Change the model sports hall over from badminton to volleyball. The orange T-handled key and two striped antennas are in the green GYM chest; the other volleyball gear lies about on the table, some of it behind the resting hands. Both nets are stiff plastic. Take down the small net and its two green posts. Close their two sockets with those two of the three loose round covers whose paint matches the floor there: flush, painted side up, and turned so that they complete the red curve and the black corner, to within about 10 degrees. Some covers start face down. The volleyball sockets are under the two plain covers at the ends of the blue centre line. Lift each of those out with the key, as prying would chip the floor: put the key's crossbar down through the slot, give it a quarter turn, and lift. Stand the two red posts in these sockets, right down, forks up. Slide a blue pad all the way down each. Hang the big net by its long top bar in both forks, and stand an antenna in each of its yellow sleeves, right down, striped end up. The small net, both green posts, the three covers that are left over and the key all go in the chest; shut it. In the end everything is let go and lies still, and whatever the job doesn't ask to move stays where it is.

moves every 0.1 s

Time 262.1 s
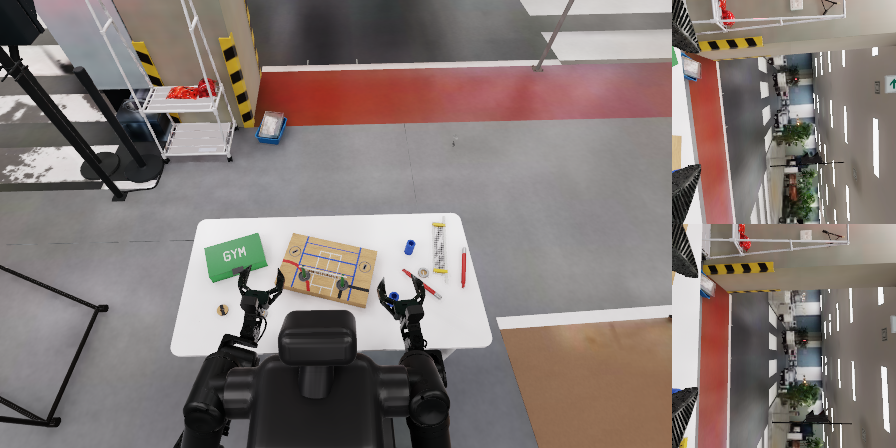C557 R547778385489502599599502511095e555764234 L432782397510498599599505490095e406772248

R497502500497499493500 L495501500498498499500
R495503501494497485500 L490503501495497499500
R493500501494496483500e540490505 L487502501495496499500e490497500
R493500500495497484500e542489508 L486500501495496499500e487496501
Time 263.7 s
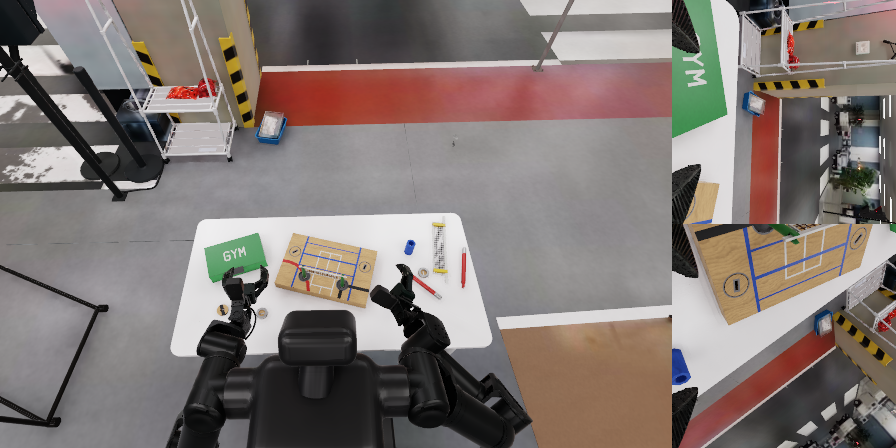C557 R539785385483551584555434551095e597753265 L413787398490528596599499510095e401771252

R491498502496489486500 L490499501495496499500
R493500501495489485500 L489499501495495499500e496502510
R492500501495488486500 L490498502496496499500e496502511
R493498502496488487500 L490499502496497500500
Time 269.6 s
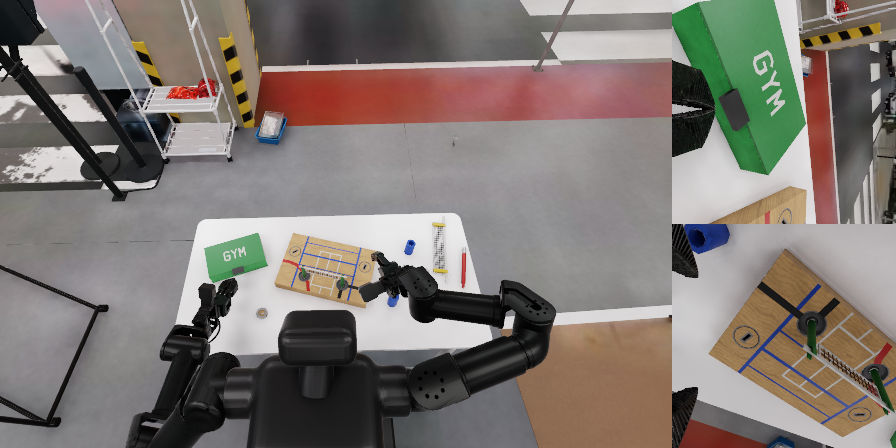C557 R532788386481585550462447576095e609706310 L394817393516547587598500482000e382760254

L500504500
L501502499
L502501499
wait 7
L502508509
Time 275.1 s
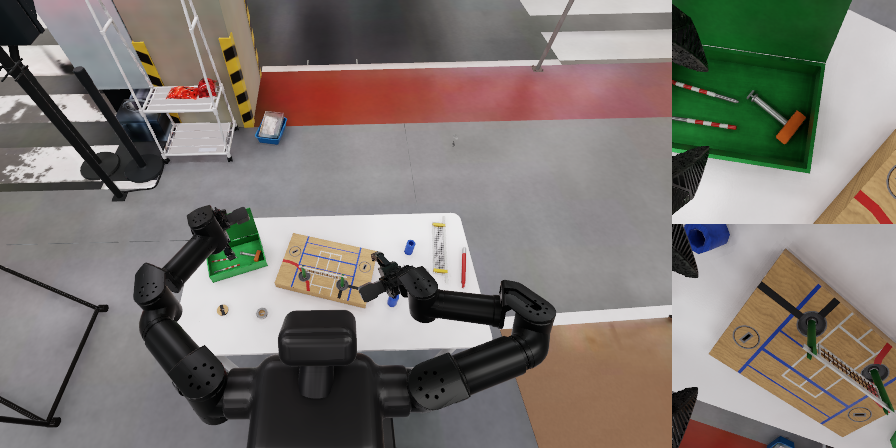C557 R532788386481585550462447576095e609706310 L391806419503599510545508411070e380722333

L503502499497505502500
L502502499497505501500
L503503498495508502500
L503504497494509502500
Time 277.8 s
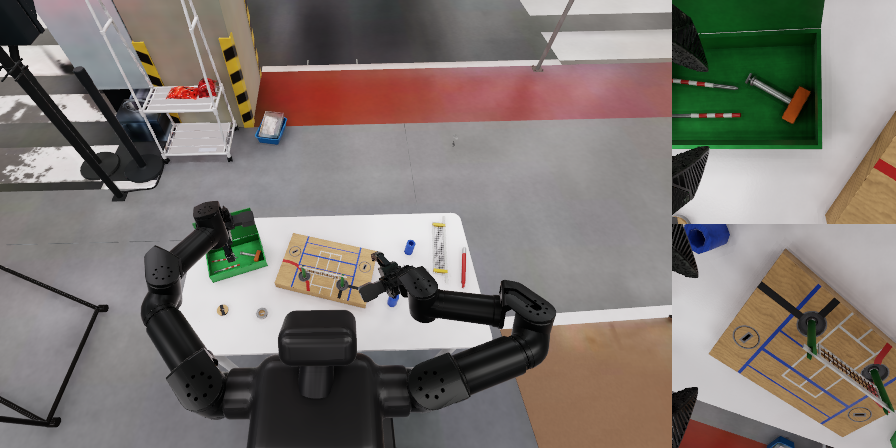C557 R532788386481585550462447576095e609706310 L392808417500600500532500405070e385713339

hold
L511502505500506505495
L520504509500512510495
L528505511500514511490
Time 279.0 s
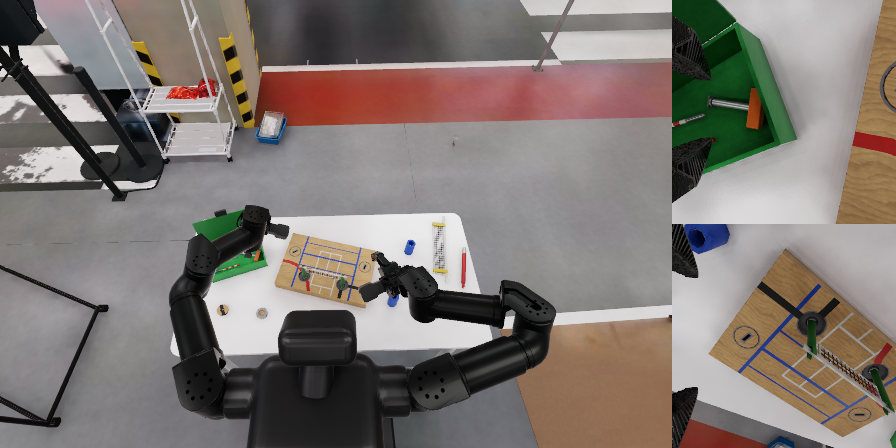C557 R532788386481585550462447576095e609706310 L407814424470595506493504400055e403715347

L501506500498504504500
L500505501499503504495
L500505502499504505495
L503507501498506505500
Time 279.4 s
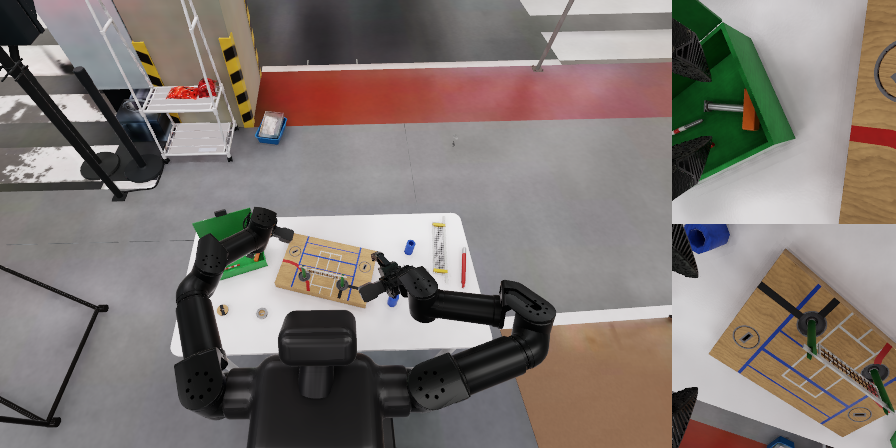C557 R532788386481585550462447576095e609706310 L408815425465593507486502401052e407716349

L501507501498506506500
L500506500499504505500
L500504499
L498502500
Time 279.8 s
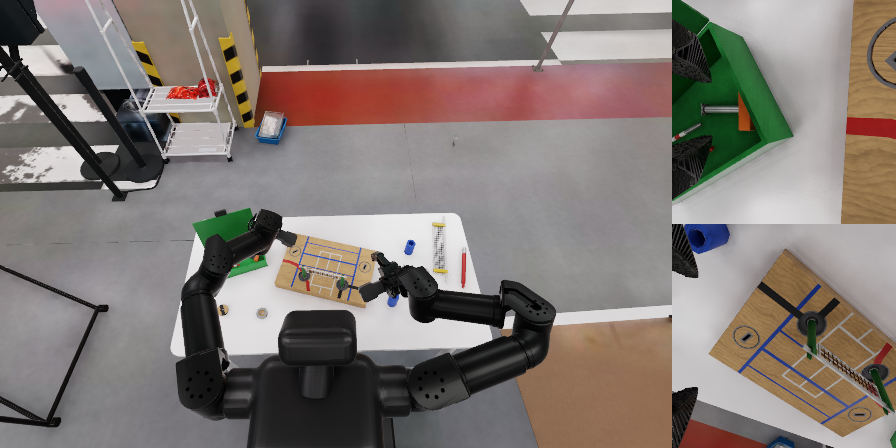C557 R532788386481585550462447576095e609706310 L408817425460592508481500402051e410718349

hold
hold
hold
hold
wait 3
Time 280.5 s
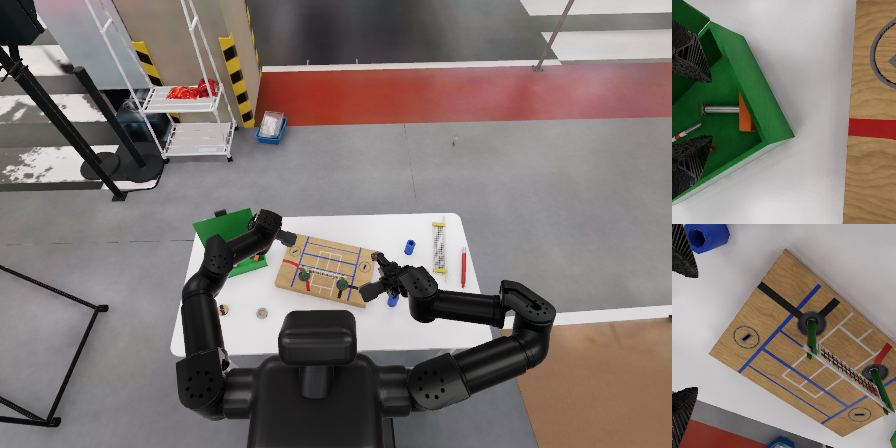C557 R532788386481585550462447576095e609706310 L408817425460591508481500402051e410718349

R489497500502492499500 L495508500500500500486
R479495501505483498500 L490516501500501500486
R477496502505481497500 L487520500499501500476
R479497502505483496500 L488520500500500500482
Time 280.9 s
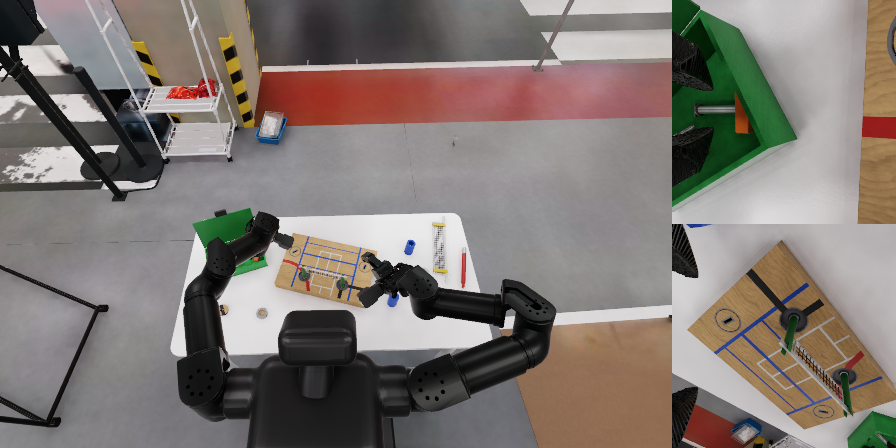C557 R523785386473582550444444561095e609705310 L404823426460591508479500402032e411722349

R478495502506482496495 L490517501500500500488
R478495501506482497495 L493514500499500500495
R479495503507483497494 L496509501
R479495503508483497495 L498506500
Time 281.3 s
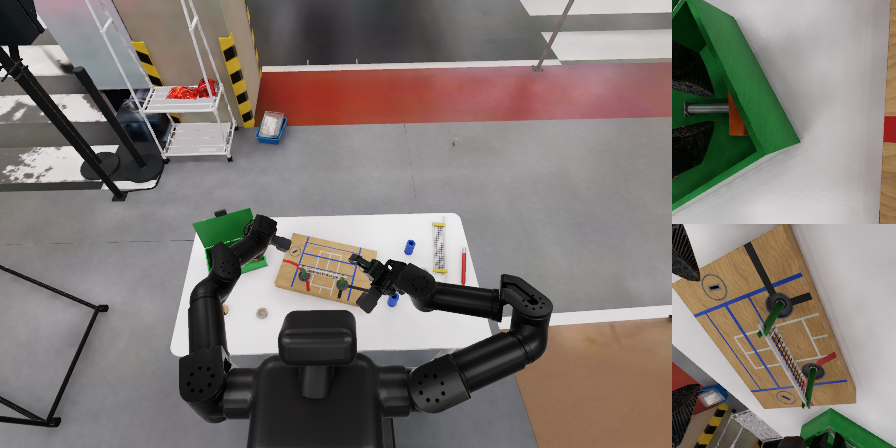C557 R514783387463578550428442538090e608704313 L402828426460591508479499402025e413726348

R479496502508482497500 L500503500500500500475
R480496502508483496500 L500501500500500500475
R481495503508484496500 L501500500501500500484
R480495502509483497500 L500500500500500500492
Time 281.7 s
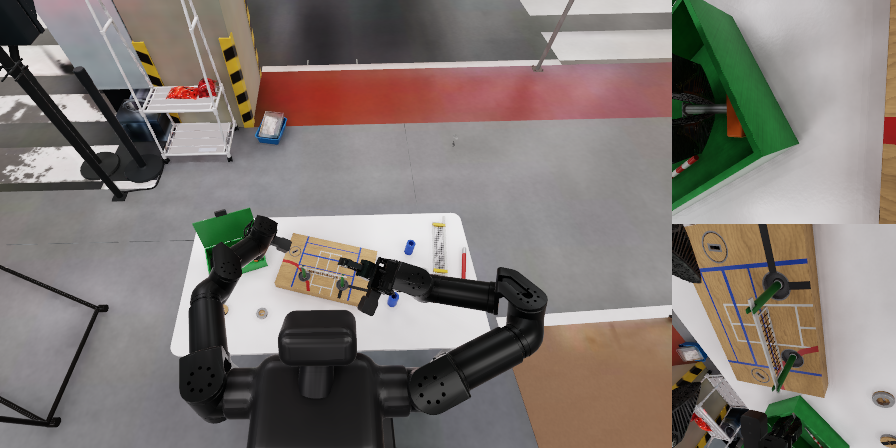C557 R504781387454574548419443511088e606702316 L402829427460591508479500402009e413726348

R482496503509484497495 L500485499500500499492
R484498502508485497495 L500470500500499500492
R489498502506490498495 L499471502
R489498502507490498495 L506473500501501499492e483482499
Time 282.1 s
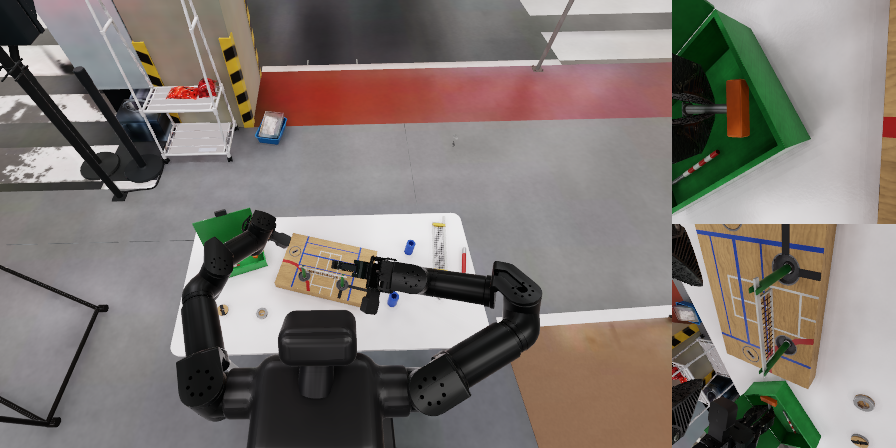C557 R498779388447571547417446488083e604701320 L402820426460591508479499402009e408720348

R484498501510486498500 L510470494
R484498502510485498500 L522472492501501496492
R485499501510486498500 L529478490501502495492
R490499502507491498500 L521487490500501496492
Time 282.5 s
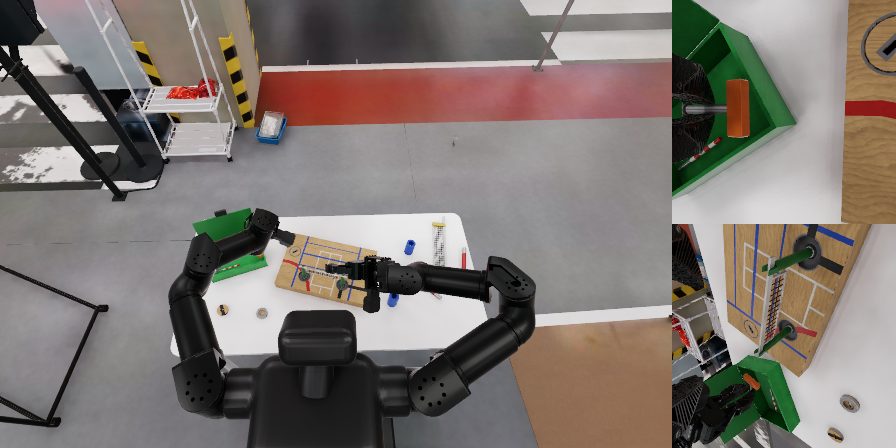C557 R492778389440565546420451464081e601700323 L410811422464593509478501402009e402712347

R490500501506491498500 L521487491500501496492
R487498502510488498500 L525484488500501496492
R491500501508491498500 L522486491501501497492
R491501501507492498495 L522486491501502496492
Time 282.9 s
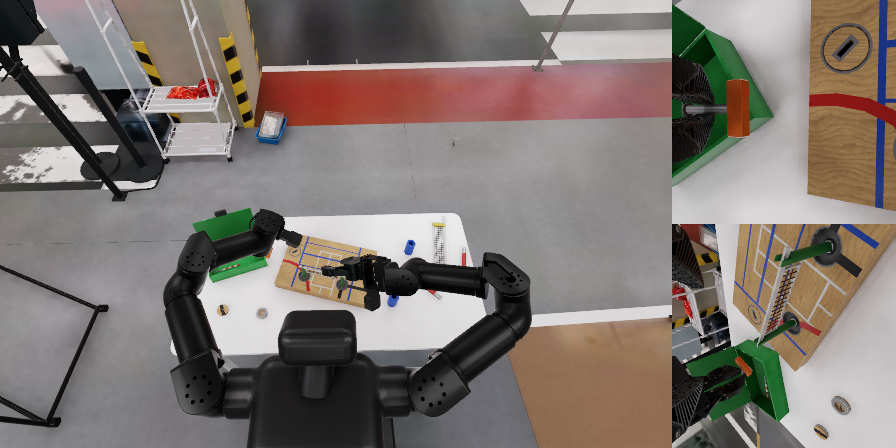C557 R487777389435561544425459447080e599700325 L419806418469595509476502403009e400709347

R488500502510489498495 L525485487500502495492
R491501501507491499500 L521486491501501496492
R492502500507492499500 L522486491501501496492
R490502501511489498500 L526485488501501495492
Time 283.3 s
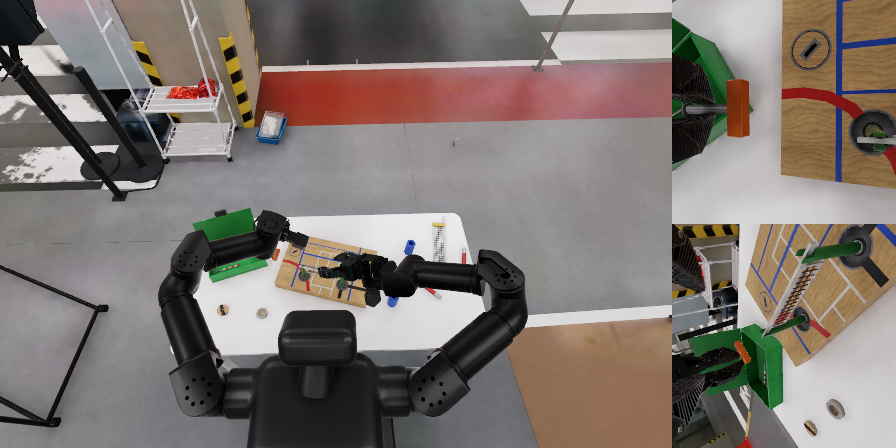C557 R482776390429557543434469432076e597700328 L428801413475596510475503403009e398706346

R492503500508492499500 L522486491501502496492
R493503502508493499500 L521486491500502496492
R490502501511490499500 L525484488500501495492
R493503501507492499500 L521486491501501495492
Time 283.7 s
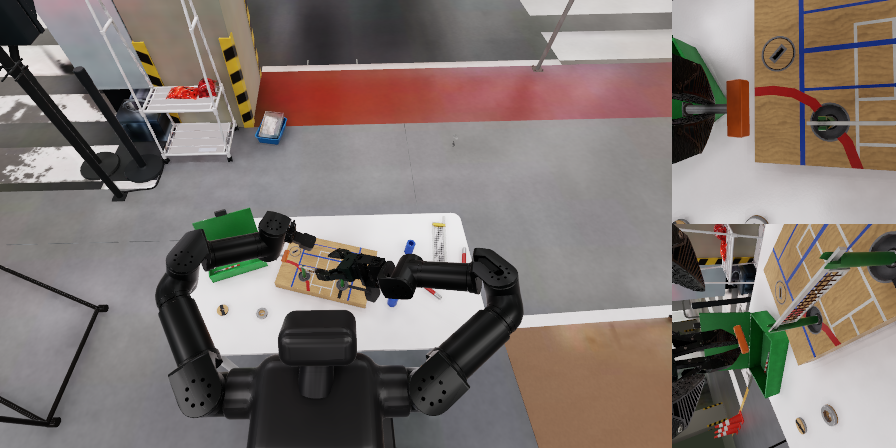C557 R479776391425552541443481420076e595701330 L438796408482598510473505404009e397703346

R494504501507493499500 L521486491501502495492
R491502502512490499500 L525484488501502494492
R493504500508493499500 L522486491501502495492
R496505501508494499500 L520487492501502495492
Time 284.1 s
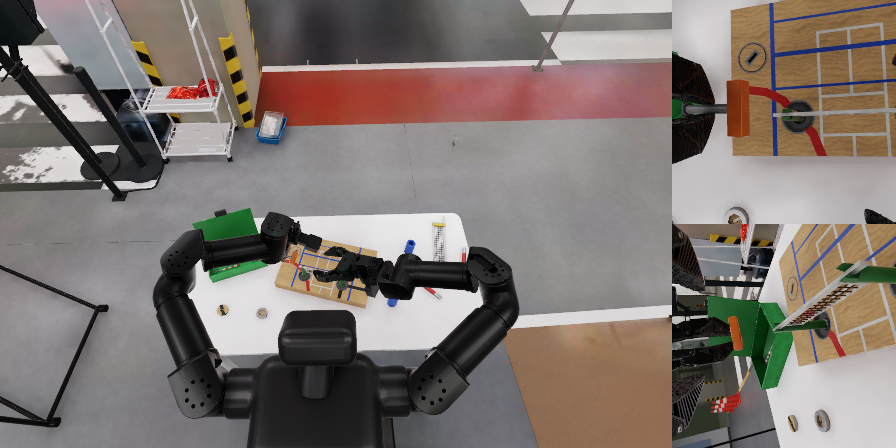C557 R476776392421547539453493412076e594702332 L447791404489599511471507405009e396702345

R495503501510492499500 L520487491501501494492
R496505501508494499500 L520487492502502494492
R497503501505497500500 L512491495501501497492
R498503500504497500500 L510493495501501497492
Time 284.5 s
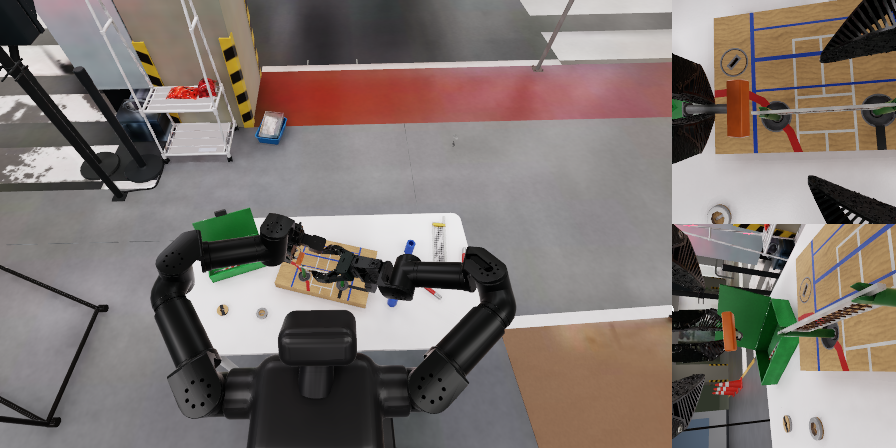C557 R474776392418544537460504408076e593703333 L454787401496599512469510405009e395701345

R498503500505496499500 L511493495501501496492
R498503500504496499500 L510494495501501496492
R498503500503497500500 L507495496500501497492
R498503501503498500500 L506496497500501497492
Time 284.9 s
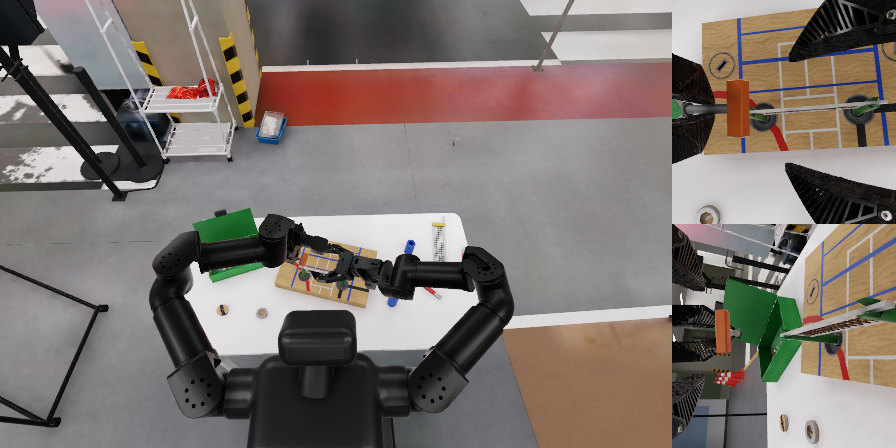C557 R473776392417542536465510407076e592704333 L457785399501599512468512406009e394702344

R498503500503498500500 L505496497
R498502500503498500500 L506496497501501498492
R499503500502498499500 L506496497501501497492
R499503500502498499500 L504497498
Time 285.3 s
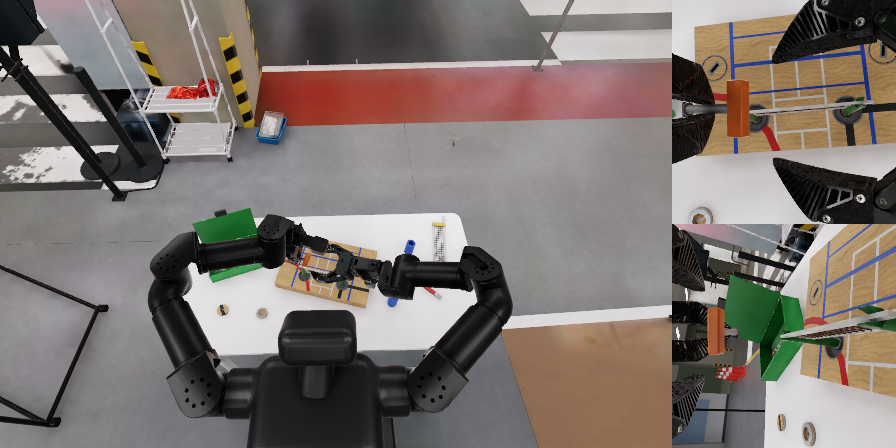C557 R472777393416541535467514406076e591704334 L460784398504599513467513406009e393702344

L501498499
hold
R500502499
R500502499
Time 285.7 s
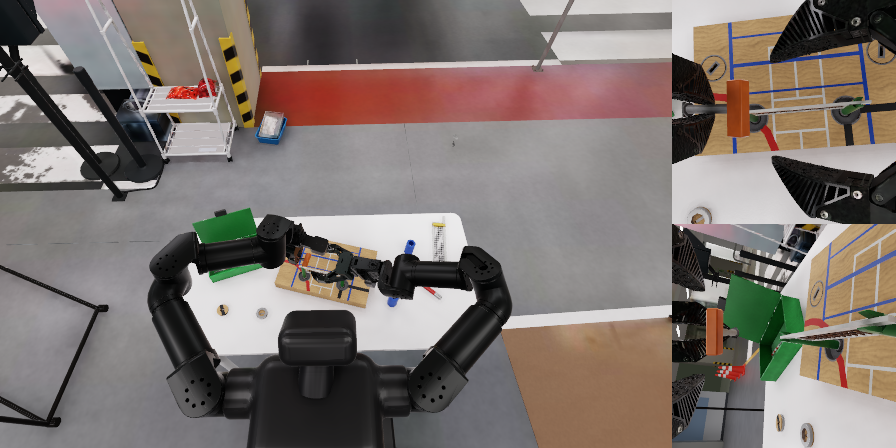C557 R472777393416541535468514406076e591705334 L460784398504599513467514406009e392702344

hold
hold
hold
hold
R494503503499501500488
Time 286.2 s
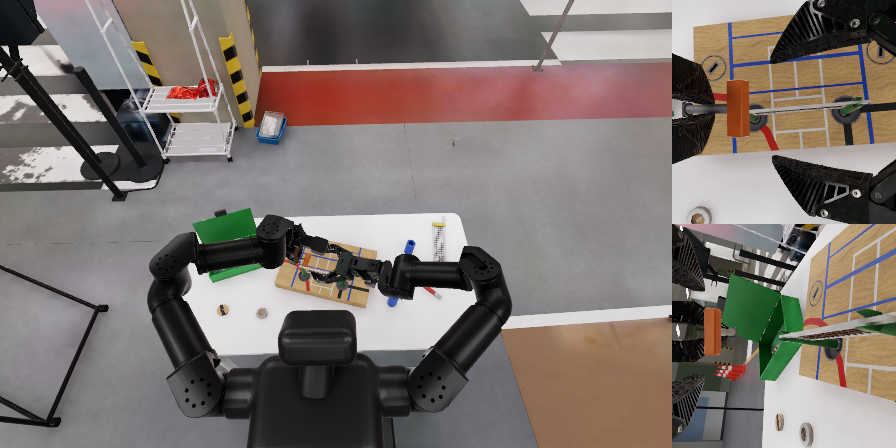C557 R472778393416541535468514406075e590705335 L460784398504599513467514406009e392702343

R488507506499501500488
R486506507500501500490
R488504506500501501495
R493501504500500501460
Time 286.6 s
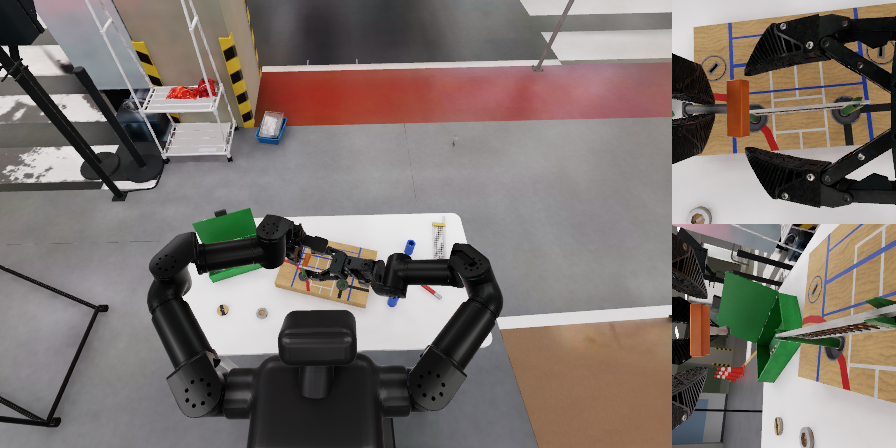C557 R467780394416541535467513406061e586707338 L460784398504599513468514406009e392702343

R499500502500500500460
R500498502501500500460
R499498500500500500460
R499498500500500500460
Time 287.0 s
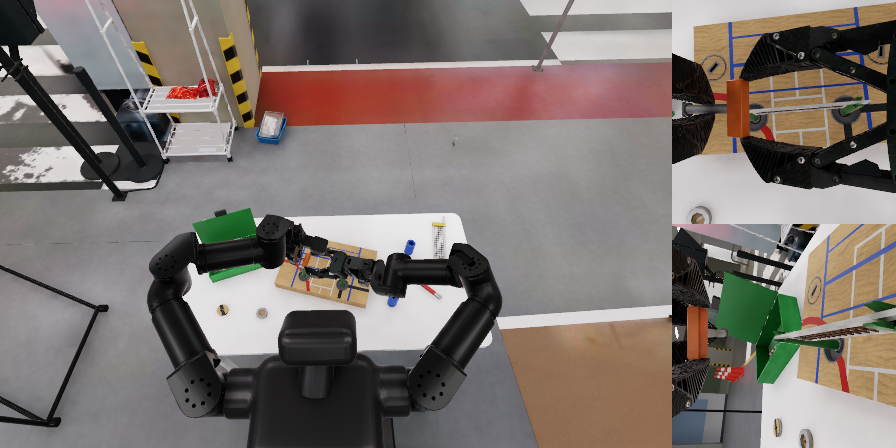C557 R467781395416541536467514407049e586707338 L460784398504599513468514406009e392702343

R499498500500500500460
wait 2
L500500500500500500516
L500500500500500500516
L500500500500500500513
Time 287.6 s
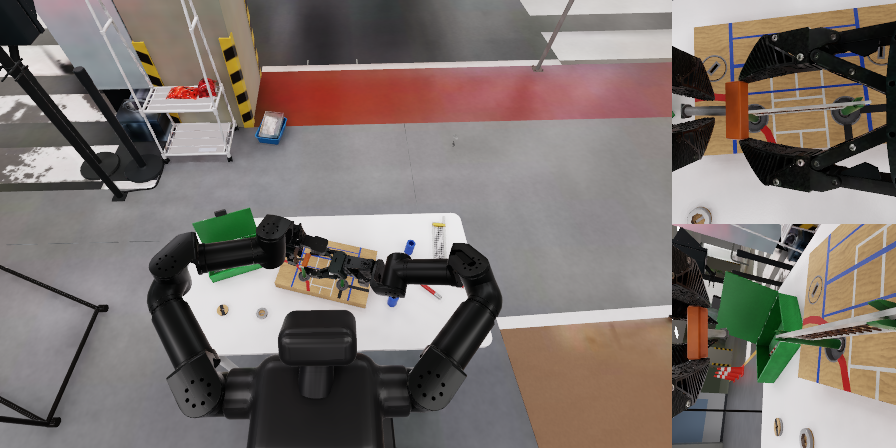C557 R467780395416541535467514406049e586707338 L460784398504599513468514406020e392702343

L500500499500500500506
L500500499
L500500500
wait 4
L499486498
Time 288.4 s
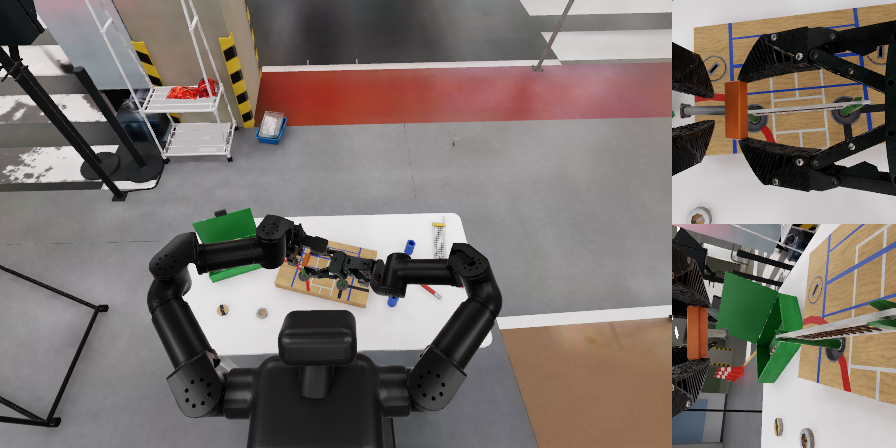C557 R467780395416541535467514406049e586706338 L460783397504599513468514406023e392701343

L499471496
L500467497
R515504504497501495490 L500482499
R529508508494502490490 L500495499
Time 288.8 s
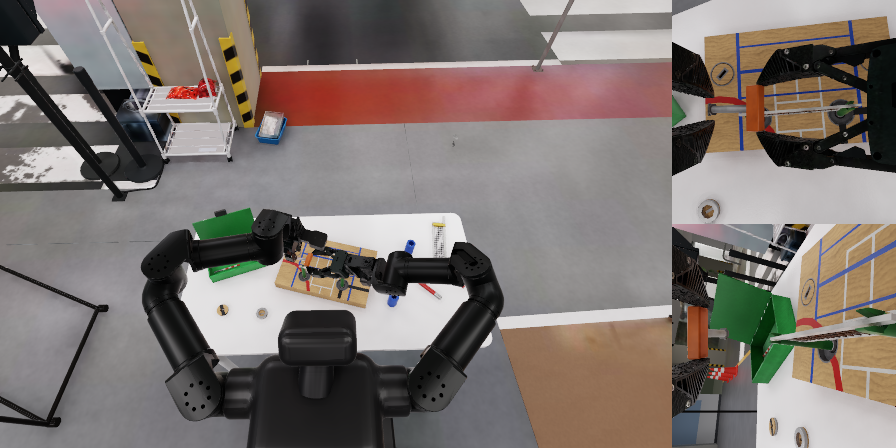C557 R471781396418546535467512406049e587704338 L460774397504599514468514406023e391697342

R533507509494501489490 L500501498
R533507508494501489490 L500501498
R535509509493502488490
R532507510494502489490
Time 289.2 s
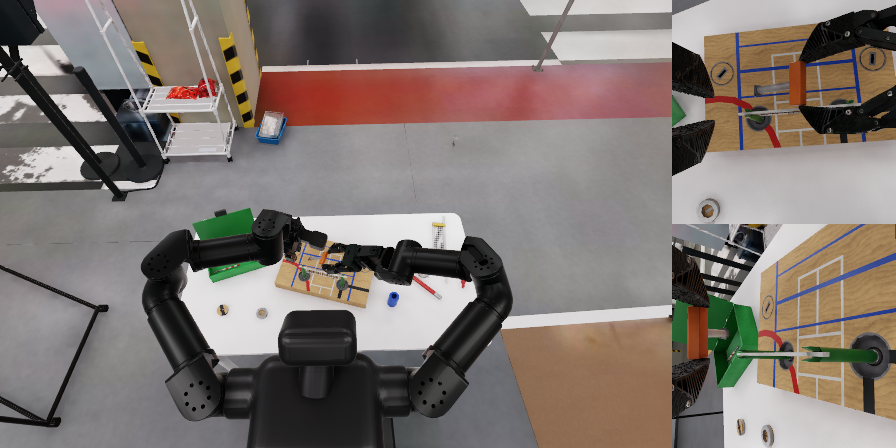C557 R484785399428562530467507406049e589696336 L460774397504599513468514406023e391697342

R532507510494502488490
R535509509493502486490
R527506509495502489490
R528506509494502488490
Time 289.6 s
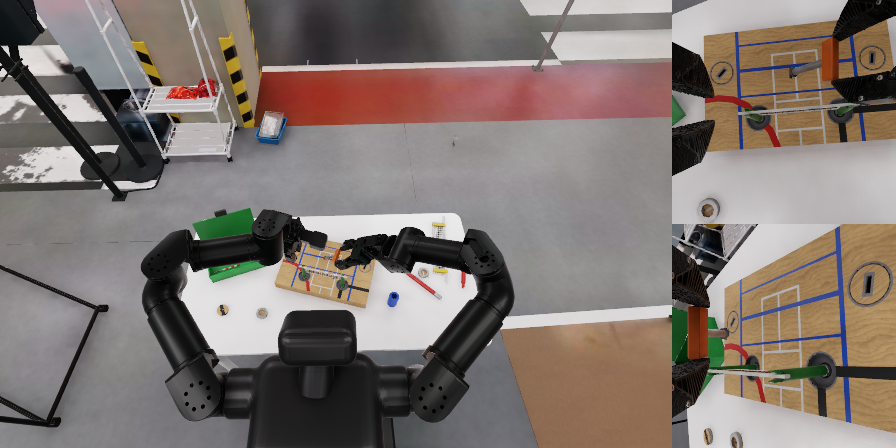C557 R496788402440576525465504406049e586690336 L460774396504599513468514406023e391697342

R534510508492502485490
R525505509495502490490
R524507508495503489490
R532512507492503484490
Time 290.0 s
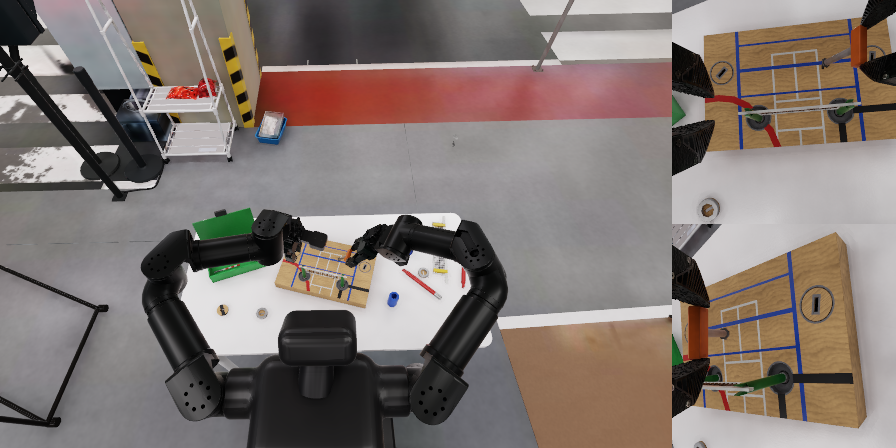C557 R508791404456588518462501407049e580685339 L460774396504599513468514406023e391697342

R532510509492503482490
R529510509493504484490
R519508506495503490490
R516508505496502490490
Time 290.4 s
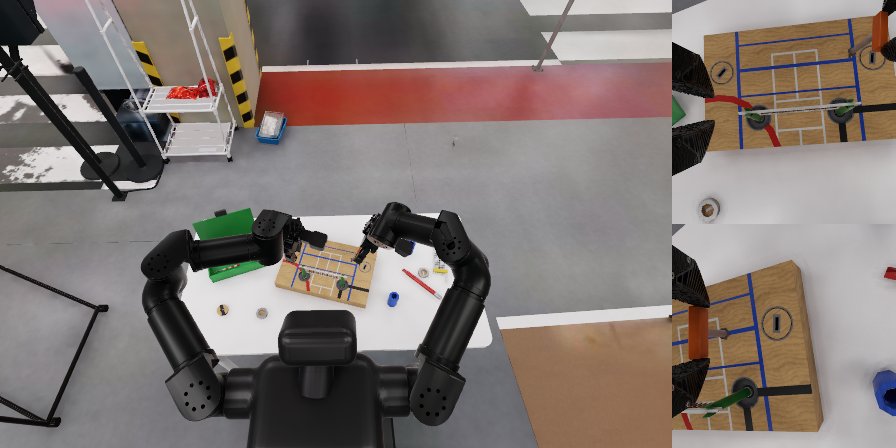C557 R517794407475596511459500409049e569682344 L460774396504599513468514406023e391697342

R516511502495502489490
R513510501495502490490
R512508501496502492490
R508507501497502493490
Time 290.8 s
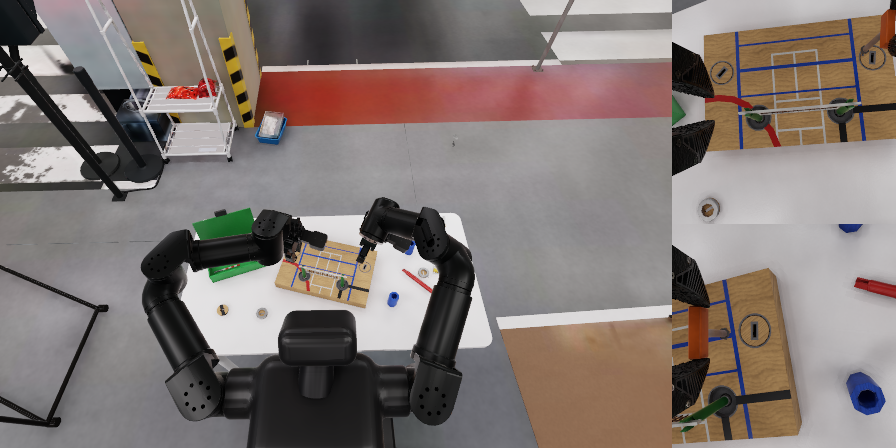C557 R521797408487599506457500410049e560682347 L460774396504599513468514406023e391697342

R507508500497502493490
R507509500496502493490
R508509500496502493490
R508509500497502493490
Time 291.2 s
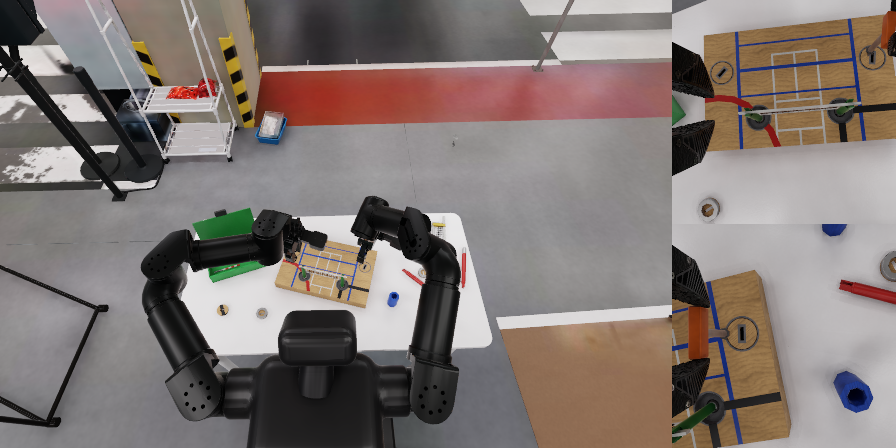C557 R523800408497600502454500411049e552685350 L460774396504599513468514406023e391697342

R506506499498501495490e493512504
R504503499e500509502
R499502498
hold
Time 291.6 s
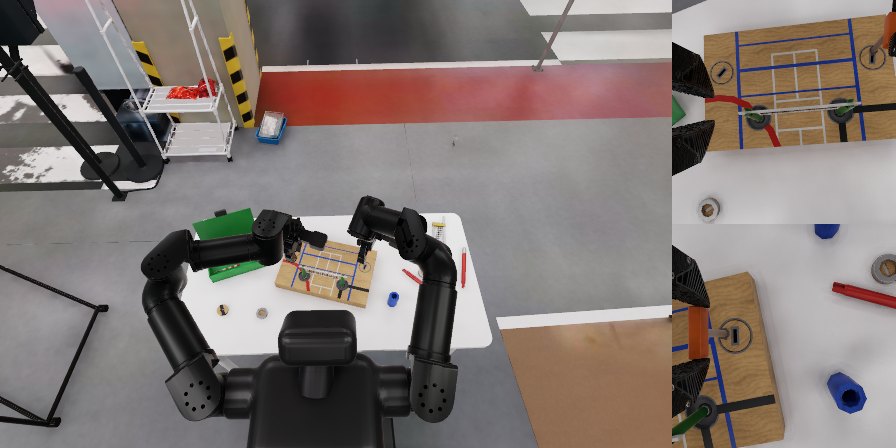C557 R524801408500600501454501411049e551687351 L460774396504599513468514406023e391697342

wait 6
R501505499499498499490
R502508497498495498490
R502508497499496498490
R502507499
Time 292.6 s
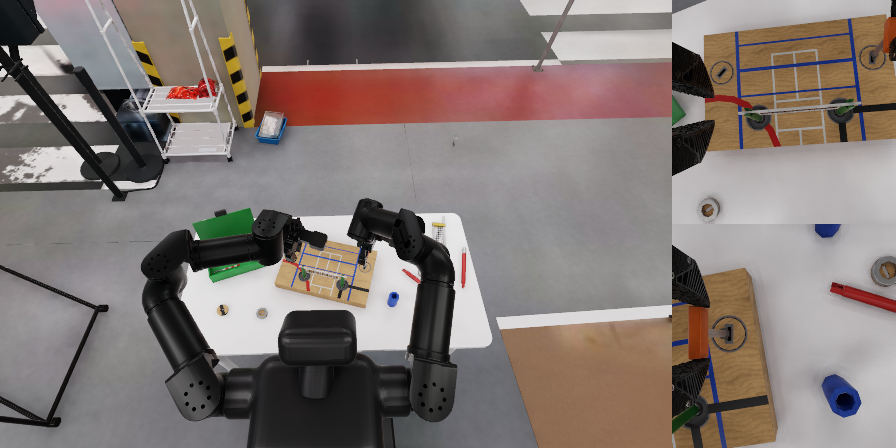C557 R525803407502600499458500409049e550688351 L460774396504599513468514406023e391697342

R501508499
R501507500e505511502
R501506501e506512502
R497507499
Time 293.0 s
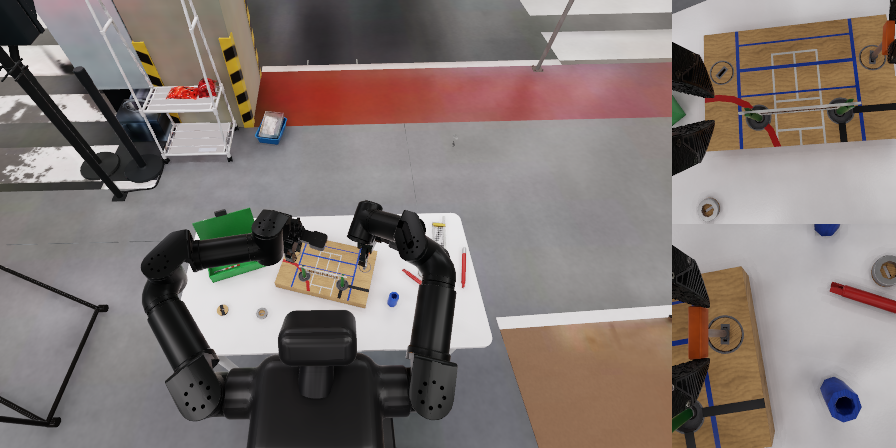C557 R525806407502600499458500409049e551691351 L460774396504599513468514406023e391697342

R499507499
R500503501
R500503501
R500503500
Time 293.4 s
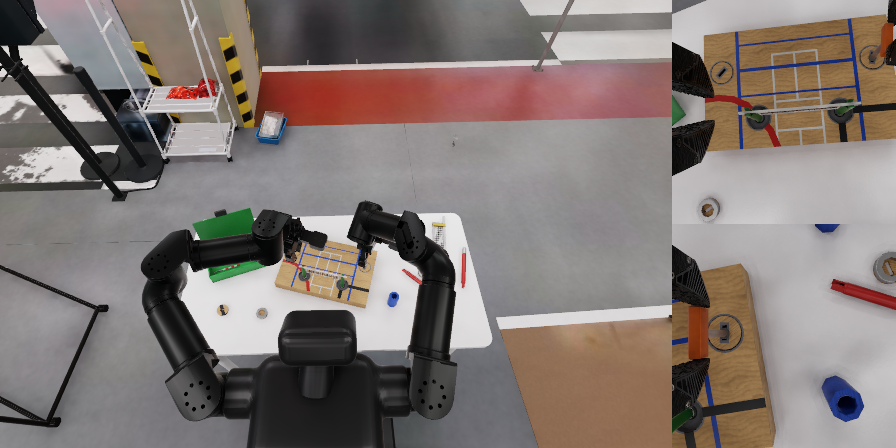C557 R525806407502600499457499409049e551692352 L460774396504599513468514406023e392697343

R500502500
R500502500
R500503500
R500503500
R500502500
R500502500
R500502500
R500502500
R500502500
R500502500
R500502500 L512509499497499497500
R500502500 L524518498494498495500
R500502500 L531522498494498494500
R500502500 L522514499496499496500
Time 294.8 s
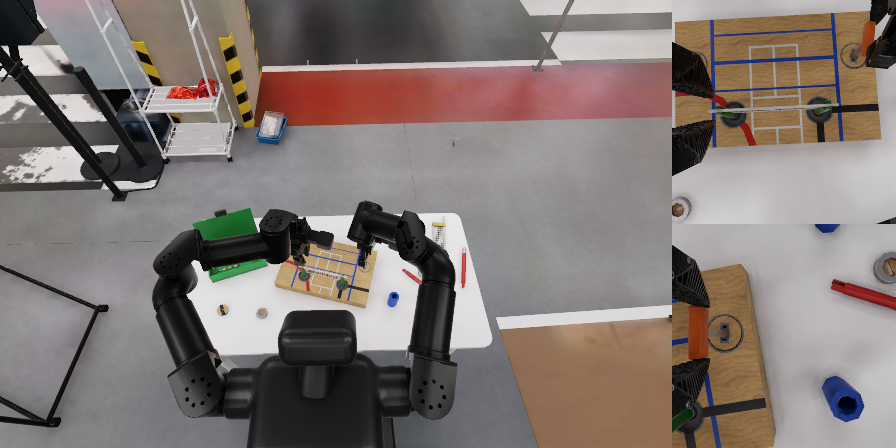C557 R525806407502600499457500409049e551692352 L468780395510599506471509405023e396702345

R500502500 L519517499495499496500
R500502500 L524522499494498494500
R500502500 L526527498493498494500
R500502500 L518517499496499496500
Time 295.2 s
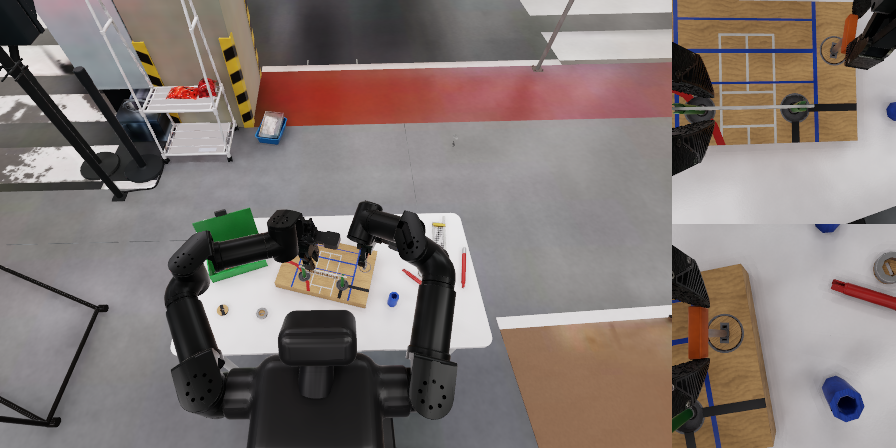C557 R525806407502600499457500409049e551692352 L476789394516599498473502404023e401709347

R500502500 L514520500497499497500
R500502500 L515527500497499496500
R500502500 L510521498498499498500
R500502500 L506515499
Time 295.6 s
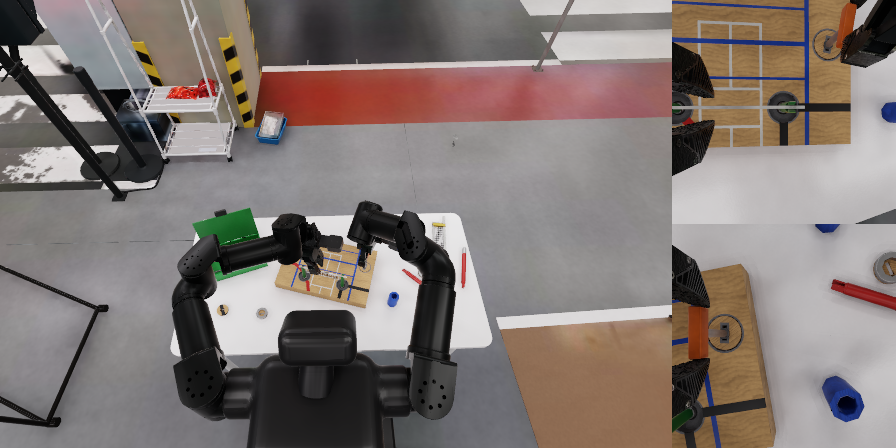C557 R525806407502600499457500409049e551692352 L480798393520598495475500403023e404715348

R500502500 L506516500
R500502500 L505517499
R500502500 L504514499
R500502500 L503507501500500499477
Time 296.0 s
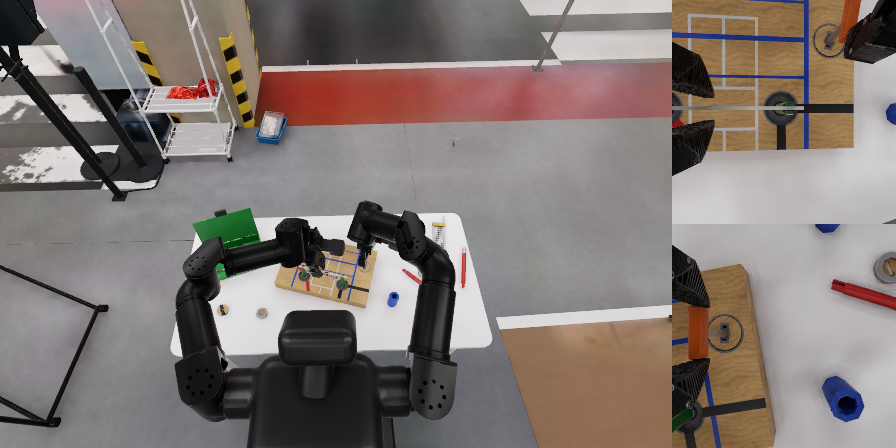C557 R525806407502600499457500409049e551692352 L481803393520598495475500403020e406718348

R500502500 L502502501500500499477
R500502500 L501499501500500500485
R500502500 L501499502
R500502500 L502499502
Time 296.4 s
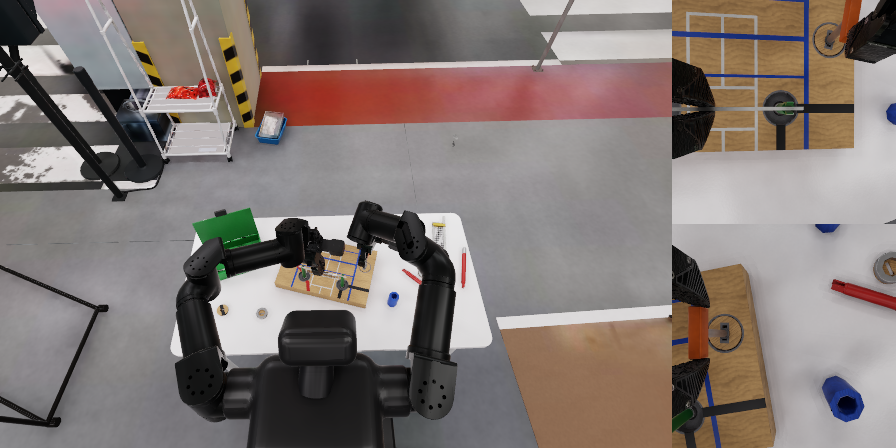C557 R525806407502600499457500409049e551692352 L481804393520598494475500403003e406718348

R500502500 L502499501
R500502500
R500502500
R500502500 L500485500
R500502500 L500471500
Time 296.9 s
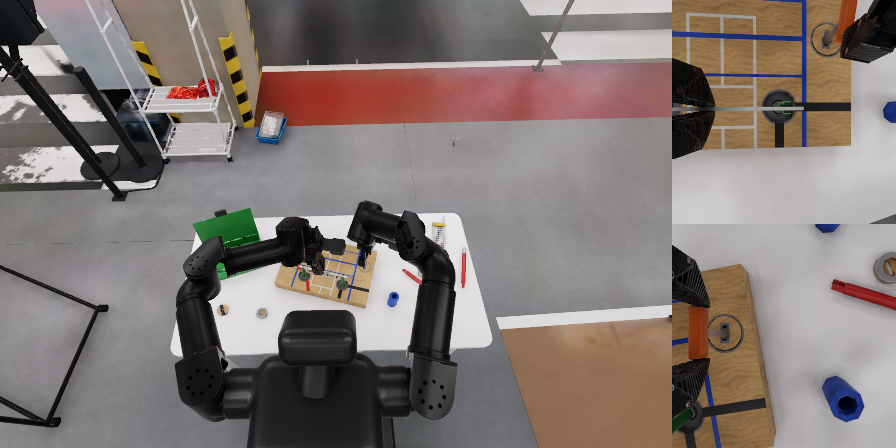C557 R525806407502600499457500409049e551692352 L481800393520598494475499403003e406716348

R500502500 L501463502
R500502500 L500463502
R500502500 L499478502
R500502500 L499492502
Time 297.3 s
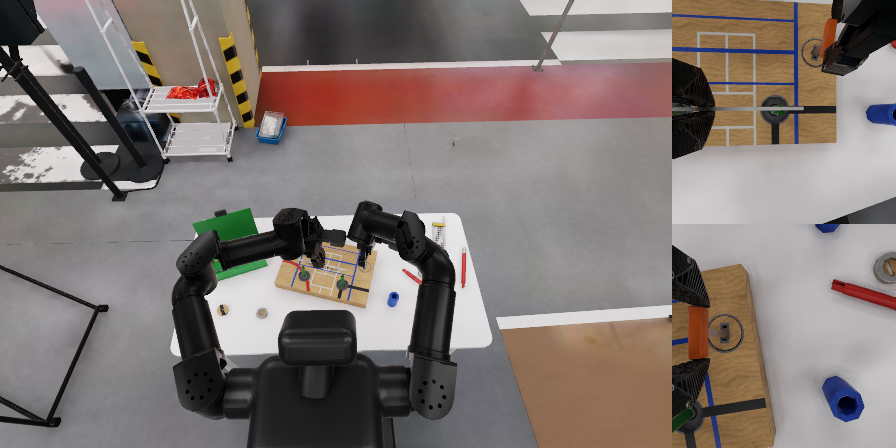C557 R525806407502600499457500409049e551692352 L482789393520598495475500403003e404710348

R500502500
R500502500
R500502500
R500502500
R500502500
R500502500
R500502500
R500502500
R500502500
R500502500
R500502500
R500502500 L485498502502498500498
R500502500 L471495505504495501498
R500502500 L464494507505493502498
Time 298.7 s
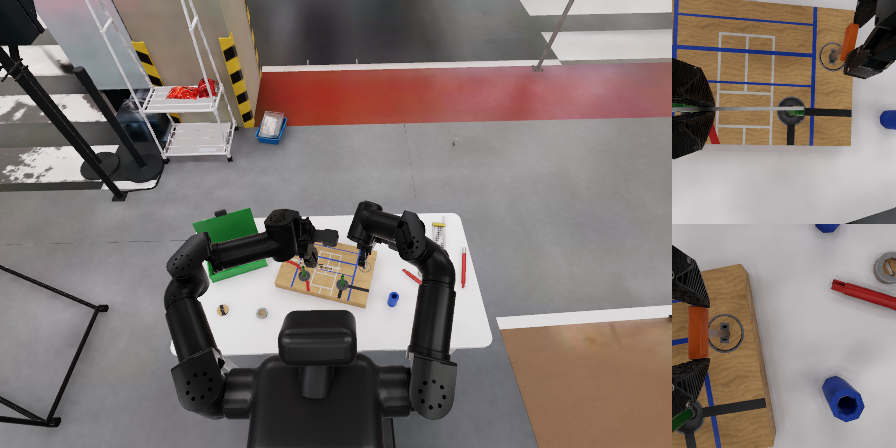C557 R525806407502600499457500409049e551692352 L474788394519598499480503402003e399710346

R500502500 L478495504503497501498
R500502500 L477497504503497501498
R500502500e504507500 L470498505505495501498
R500502500e505508500 L464498507505494501498
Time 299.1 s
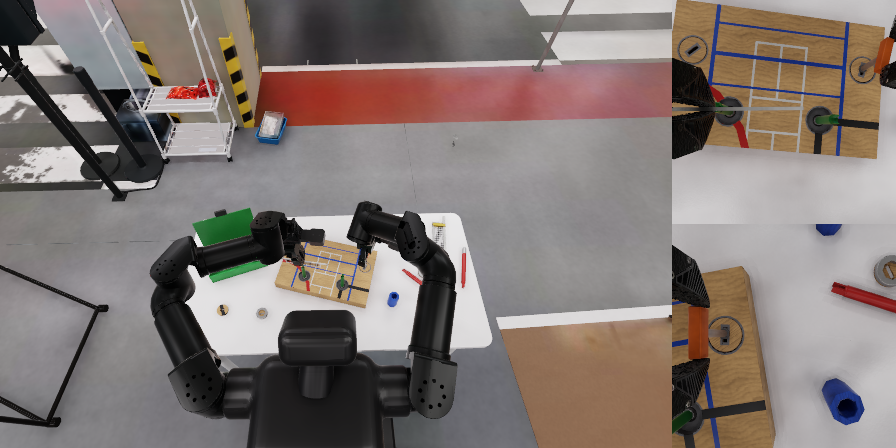C557 R525806408502600499458500409049e552693352 L462787396518598505486508401003e390709342

R500503498 L478498504503496501498
R500502498499505500490 L477499505503496501498
R500502498499510500490 L470500505505495500498
R500502498500512500490 L462501507505494501498
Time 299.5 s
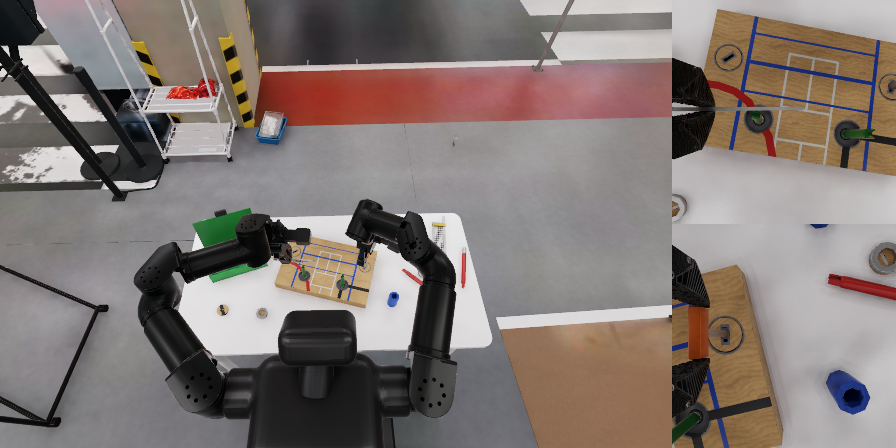C557 R525806408502600499449500414049e552695352 L450786399516598512493513401003e383708337

R500502498500508500490 L477501503503497501498
R500502498499507500490 L478502503503496500498
R500502498499510500490 L471502505504495500498
R500502498500512500490e499513501 L464503506505494500498
